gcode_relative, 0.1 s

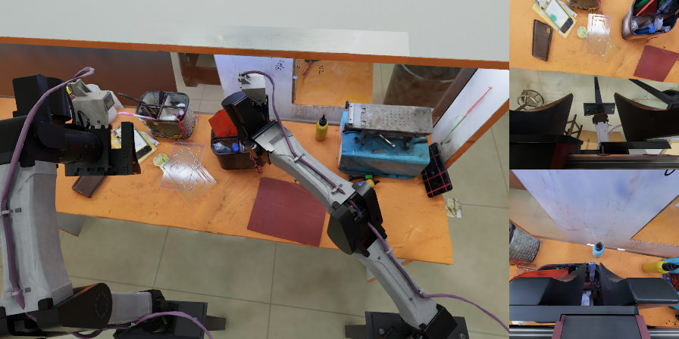R 536 92 139, 89 5 -46, 6 -100 0, 28. L 276 358 308, 46 -1 -89, 2 -100 2, 87. Camera -2 4 854, 45 10 -89, 6 -99 -8

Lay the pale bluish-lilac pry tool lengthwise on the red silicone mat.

T1 G91 G1 X1.5 Y-0.3 Z-2.3 A0.0 B0.0 C0.0 S28.2
